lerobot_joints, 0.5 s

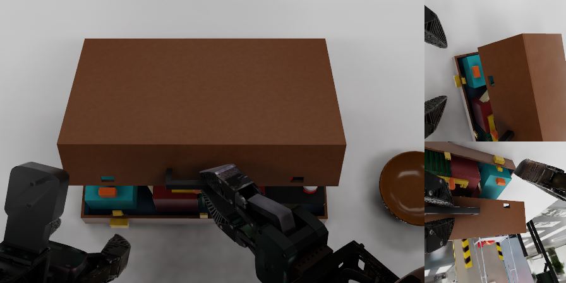R joints -58 -52 104 -142 8 52 -13, 379 18 156, 66 63 -41, 51 3 86, 18. L joints 6 41 -10 -139 97 66 70, 331 168 93, 52 -12 -85, -23 -97 0, 70. Camera 159 0 861, 36 2 -93, 3 -100 -1
{"right_j1.pos": -58.0, "right_j2.pos": -52.2, "right_j3.pos": 104.4, "right_j4.pos": -141.7, "right_j5.pos": 8.5, "right_j6.pos": 51.7, "right_j7.pos": -12.7, "right_grip.pos": 19, "left_j1.pos": 5.8, "left_j2.pos": 40.7, "left_j3.pos": -9.8, "left_j4.pos": -138.9, "left_j5.pos": 97.5, "left_j6.pos": 66.3, "left_j7.pos": 69.9, "left_grip.pos": 74}

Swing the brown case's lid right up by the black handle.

{"right_j1.pos": -67.3, "right_j2.pos": -50.3, "right_j3.pos": 85.0, "right_j4.pos": -139.0, "right_j5.pos": -9.4, "right_j6.pos": 52.5, "right_j7.pos": 6.3, "right_grip.pos": 19, "left_j1.pos": 5.8, "left_j2.pos": 40.7, "left_j3.pos": -9.8, "left_j4.pos": -138.9, "left_j5.pos": 97.5, "left_j6.pos": 66.3, "left_j7.pos": 69.9, "left_grip.pos": 75}
